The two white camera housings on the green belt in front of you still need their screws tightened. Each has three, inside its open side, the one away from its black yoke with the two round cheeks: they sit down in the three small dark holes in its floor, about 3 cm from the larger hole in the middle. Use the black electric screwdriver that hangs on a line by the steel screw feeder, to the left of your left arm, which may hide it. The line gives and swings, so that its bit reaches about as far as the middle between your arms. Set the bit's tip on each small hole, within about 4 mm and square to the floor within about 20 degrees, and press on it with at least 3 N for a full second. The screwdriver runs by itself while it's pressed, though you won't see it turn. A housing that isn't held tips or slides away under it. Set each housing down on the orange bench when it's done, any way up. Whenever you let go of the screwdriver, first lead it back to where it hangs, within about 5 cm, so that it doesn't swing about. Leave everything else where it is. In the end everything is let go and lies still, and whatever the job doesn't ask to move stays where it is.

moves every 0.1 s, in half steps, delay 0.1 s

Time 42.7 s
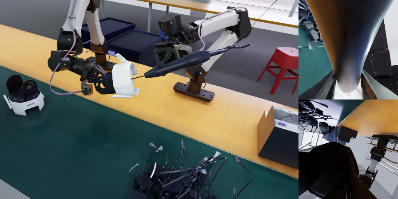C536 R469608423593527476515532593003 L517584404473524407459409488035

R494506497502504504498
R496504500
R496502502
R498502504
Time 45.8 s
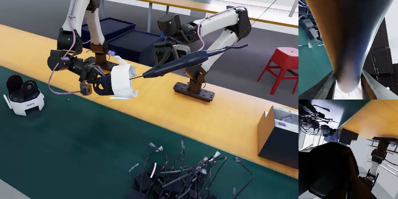C536 R468609423592529474517532593003 L515584404472525408458410488035

L500498496
L500500496
L500498496
L500498496
hold
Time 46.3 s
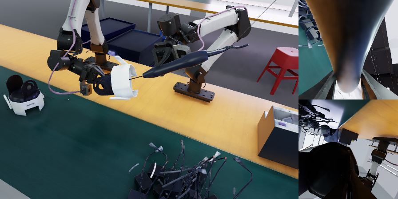C536 R468609423592529474517532593003 L515584404472525407458410488035

hold
hold
hold
hold
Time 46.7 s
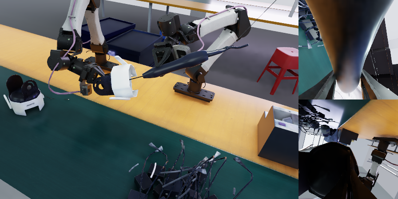C536 R468609423592529474517532593003 L515584404472525407458410488035

L494504501
L488506501
L484506502
L480504504
L477504506
R504500502 L477504506
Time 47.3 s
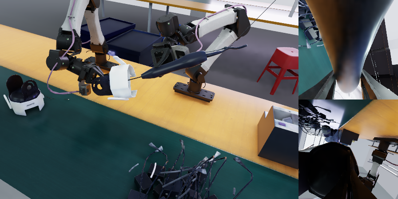C536 R467609422592529473518532593003 L514585403473524407459410488035

R506498503 L479502508
R508496503 L481500508
R510496505 L483498510502506502490
R508496503 L483498510502506504490
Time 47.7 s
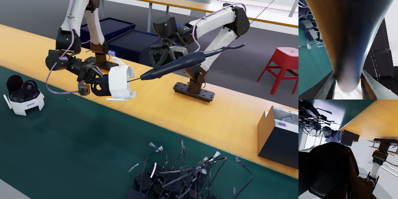C536 R466609422591530472518532593003 L513585403475524406458410488035

R508496503 L483498510502506504490
R508496503 L483498510502506504490
R508496503 L483498510502506504490
R508496503 L483498510502506504490
R508496503 L483498508502506504490
R506496503 L491494509502506504490
R506496503 L499490510502508504490
R506496503 L505490511502508502490
R506496503 L507490511502508502490
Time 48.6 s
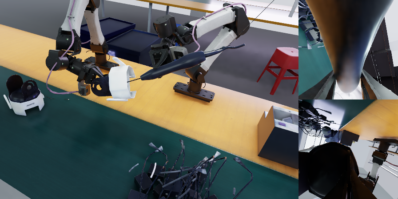C536 R467610422591530472518532593003 L514585403475524406458410488035

L507490511504508502490
R494500497 L507494511504508502490
R492502497 L507496509504508500490
R488502495 L507496509504506500490
